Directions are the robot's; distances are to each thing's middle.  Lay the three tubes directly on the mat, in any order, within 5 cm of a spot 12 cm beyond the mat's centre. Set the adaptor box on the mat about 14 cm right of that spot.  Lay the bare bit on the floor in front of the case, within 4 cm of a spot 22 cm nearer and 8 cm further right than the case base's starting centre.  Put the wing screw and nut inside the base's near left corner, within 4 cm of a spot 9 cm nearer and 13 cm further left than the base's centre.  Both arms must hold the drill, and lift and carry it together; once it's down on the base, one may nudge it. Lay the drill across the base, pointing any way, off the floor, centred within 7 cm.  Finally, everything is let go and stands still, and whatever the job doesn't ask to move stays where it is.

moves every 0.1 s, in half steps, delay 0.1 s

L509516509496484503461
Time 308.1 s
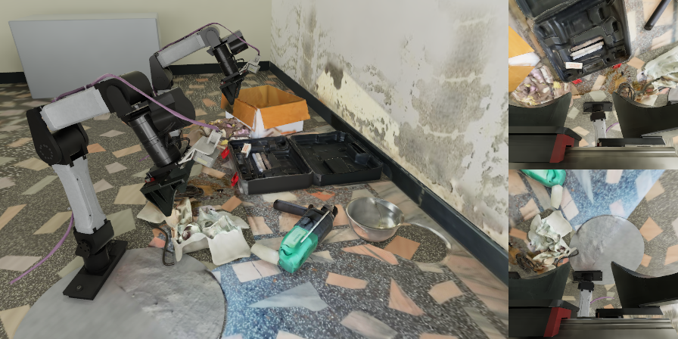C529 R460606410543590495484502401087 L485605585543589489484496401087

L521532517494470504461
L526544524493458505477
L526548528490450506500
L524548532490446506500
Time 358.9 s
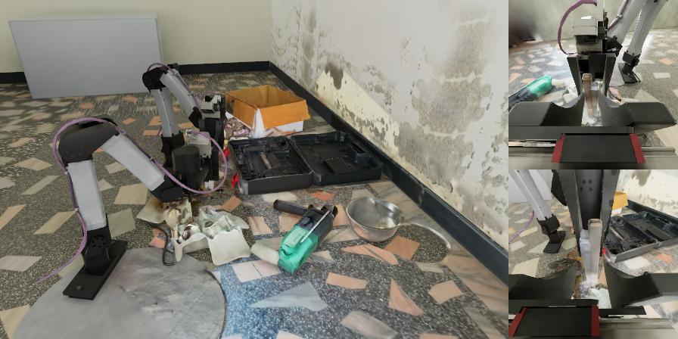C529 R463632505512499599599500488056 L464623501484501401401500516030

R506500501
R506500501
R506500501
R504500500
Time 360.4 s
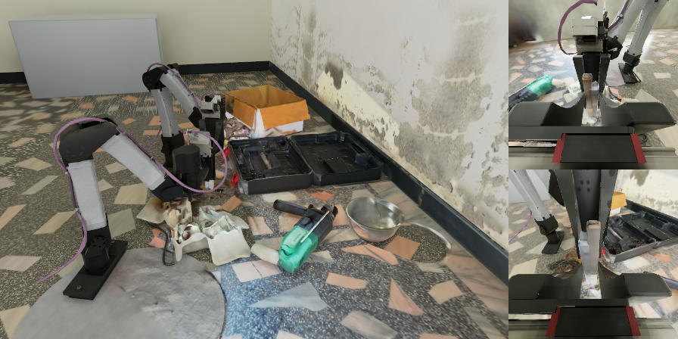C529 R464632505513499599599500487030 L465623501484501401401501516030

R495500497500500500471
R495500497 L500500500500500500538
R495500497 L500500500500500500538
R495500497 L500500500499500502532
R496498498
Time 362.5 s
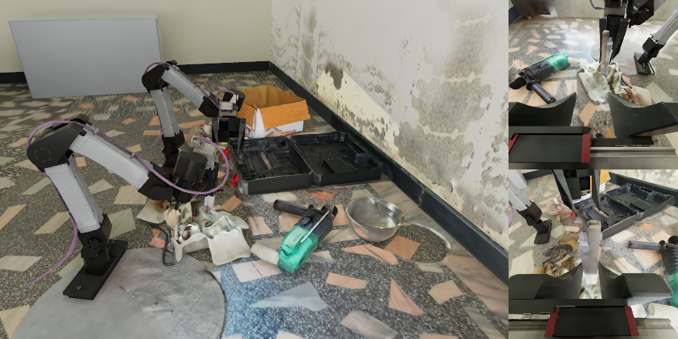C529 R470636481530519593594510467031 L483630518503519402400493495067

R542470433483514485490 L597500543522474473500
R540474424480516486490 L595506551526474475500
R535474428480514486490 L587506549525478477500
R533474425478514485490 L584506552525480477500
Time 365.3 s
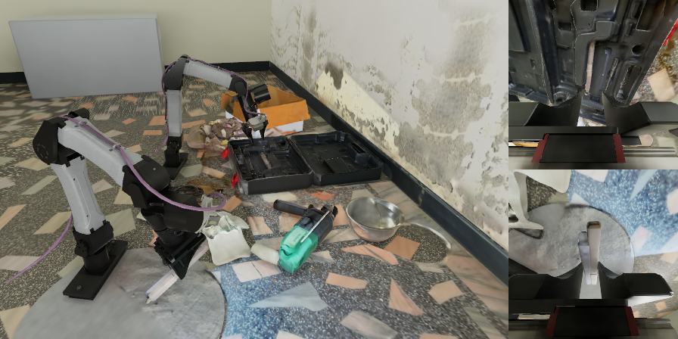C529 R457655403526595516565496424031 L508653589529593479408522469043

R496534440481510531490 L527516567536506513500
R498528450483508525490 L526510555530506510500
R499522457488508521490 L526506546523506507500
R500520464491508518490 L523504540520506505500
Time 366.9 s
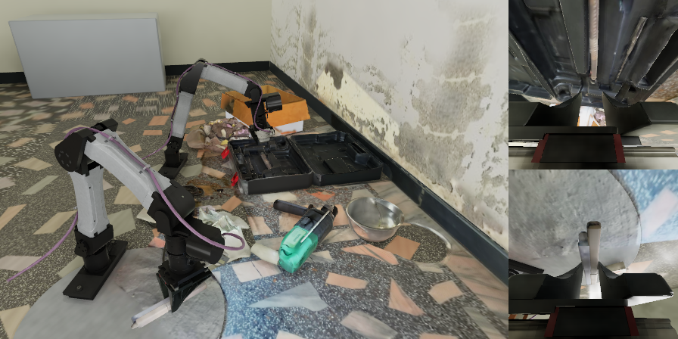C529 R455665391502600500562499422031 L513659600515599501403515480043

R503502495 L506498510
R502500496 L503500504
hold
hold
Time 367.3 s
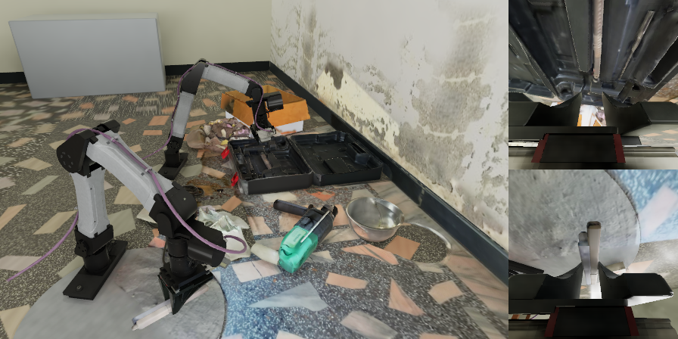C529 R455665390501600500561499421031 L514659601516599502403516480043

hold
R501522498 L500528500498500508484
R499538497 L499550502499500515484
R494550499 L495564502499500520490
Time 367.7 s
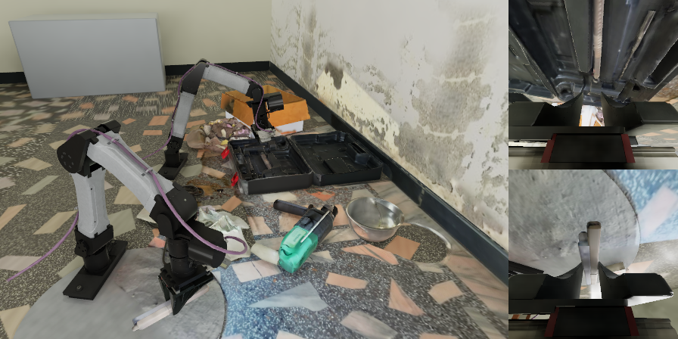C529 R457666389504600499561497421031 L514662602512599502403513480028

R480548508504500506490 L493554501498500517500
R477546511505498509490 L497538501499500511500
R480540510504498506490 L502528501499500506500
R482536509504498506490 L500526500499500506500
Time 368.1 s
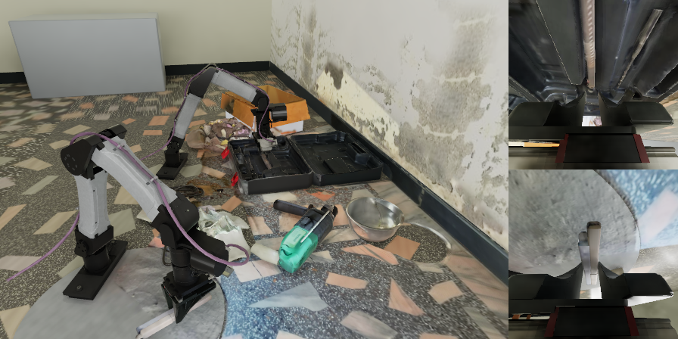C529 R457672388503600499561498421031 L513670602503600501402504481028

R480532510504498506490 L500524500499500506500
R481530511504498506490 L503520499
R480528510504498506490 L503516499500498504500
R481528511504498506490 L502516501
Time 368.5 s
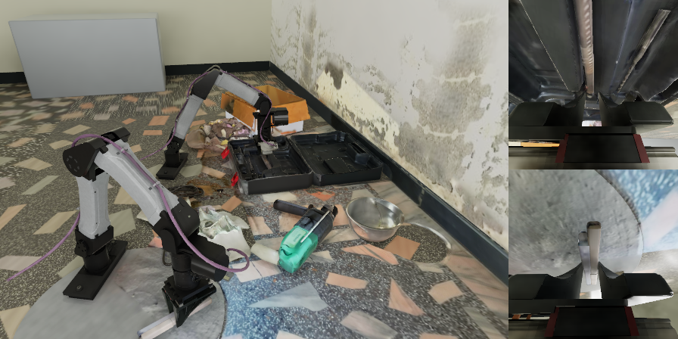C529 R457675388502600500561498420031 L513674602500600501402500481028

R481528511502498505490 L500518500500498504500
R481528511502498505490 L498518499
R480522510504498506490 L498512499
R481518511504498506490 L501506498
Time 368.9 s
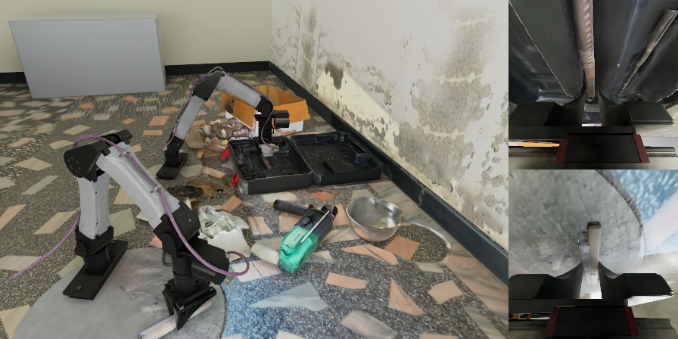C529 R457677388502600500561498420031 L513676602498600501402498481028

R481516511504498506490
R481514511502498505490
R481514511
R481514511
R487510509
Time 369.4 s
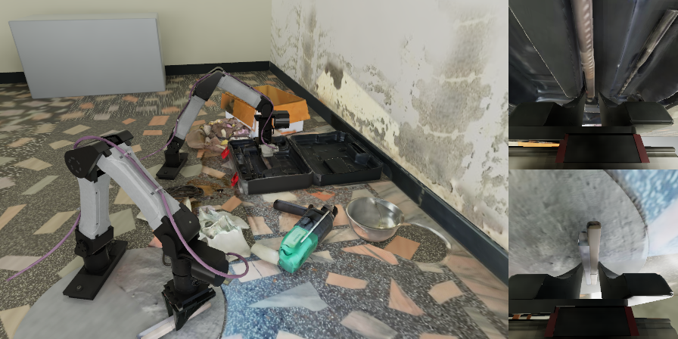C529 R455678389501600500561500420031 L513676602498600501402498481028

R496504505
hold
hold
hold
L501502494500500500494
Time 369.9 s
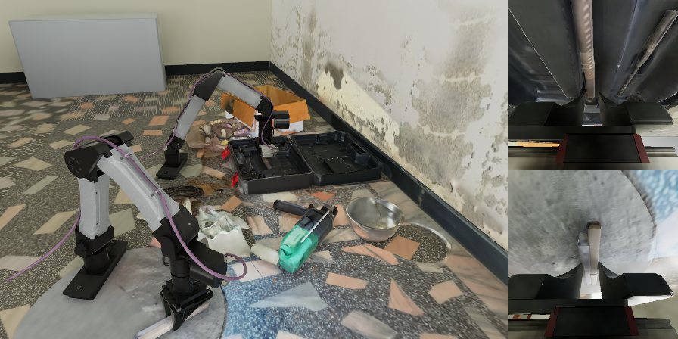C529 R454678389500600501561501420031 L513677602498600501402498480028

L501502489500500500494
L500502491
L502502492
R500500500500500500514 L502502492500502500478
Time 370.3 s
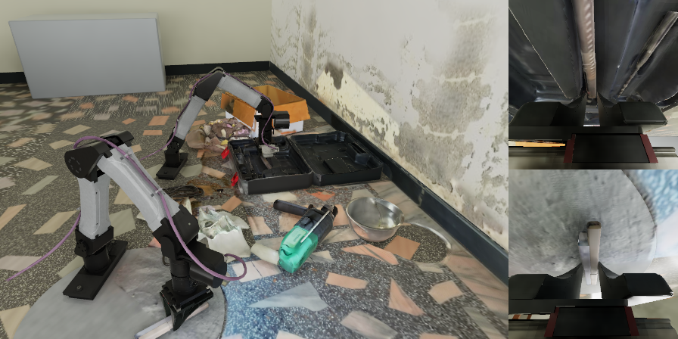C529 R454678389500600501561501420031 L512677602497600501402498479022

R500500500500500500510 L502502492500502500478
R500500500500500500508 L501500494500502500484
L501500494500502500485
L501500494500502500485
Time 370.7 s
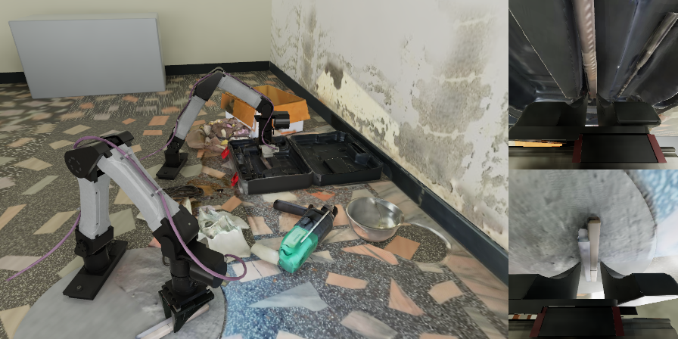C529 R454678389499600500561500420040 L512677601497600501402498479017

L502500496
hold
R502478501497500492500 L503478499499500493490
R503456499495500484500 L503456499499500488490
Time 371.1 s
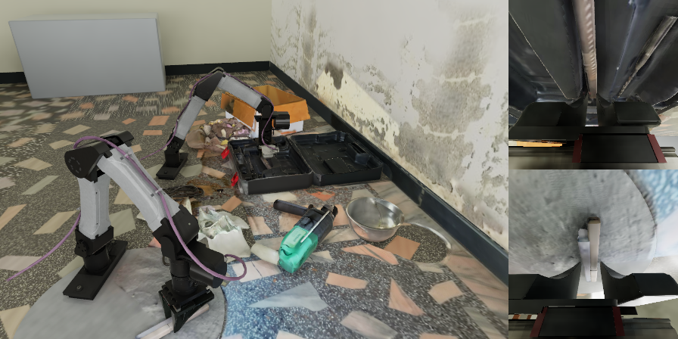C529 R454678389499600500561500420040 L513677601497600501402498480017

R505420503488500470500 L503410499500500473490
R513390506484500456500 L504362500501500461490
R517394528499498453500 L496350476488498456490
R522410551514494453500 L484370452474498463490
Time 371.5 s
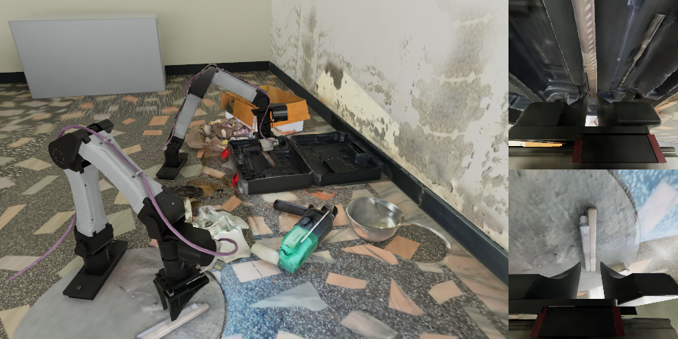C529 R455664389518598492559482421040 L515661601514599502403514479017

R519430570528488456500 L464410429457500474490
R514438580535486459500 L455432415449504482490
R516440586539482457500 L451438405444506483490
R518440587539482457500 L453436401442506483490
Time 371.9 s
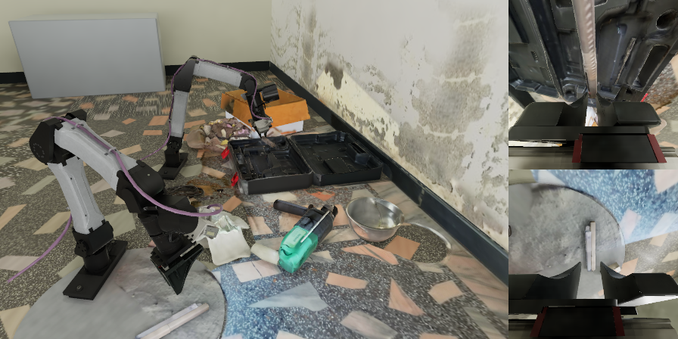C529 R457653399539592504559478422040 L513648591527595484406523476017

R520444590540480459500 L458444395441508484490
R524446592541478462500 L464452391442510487490
R519460574534482472500 L470466412453510491490
R523462576535482475500 L472472411454510493490
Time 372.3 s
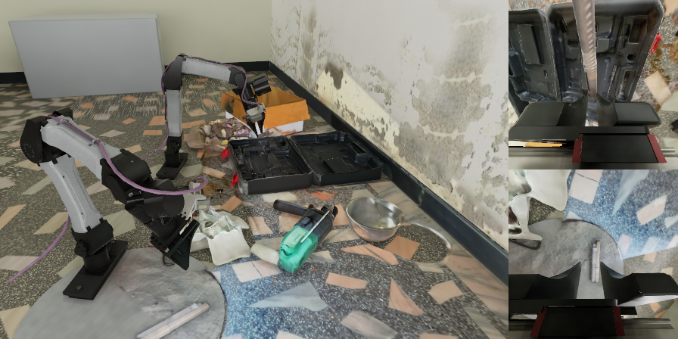C529 R460646409554581522562479425040 L509642578533586461407524474017

R527460582535480475500 L475472405454512493490
R527460578531482477500 L472472411457512497490
R527456585533482478500 L472474406456512499490
R528456587536480482500 L474474403456514499490
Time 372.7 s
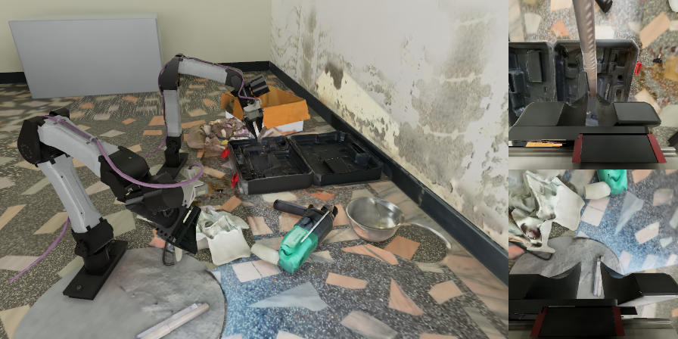C529 R465642418560571536567481428040 L510640566534577445406523474017

R528456587537480483500 L472478402457514501490
R528456589537480485500 L466478401458516504490
R528456592537478487500 L462478401457516506490
R525460595538478492500 L458480404457516506490
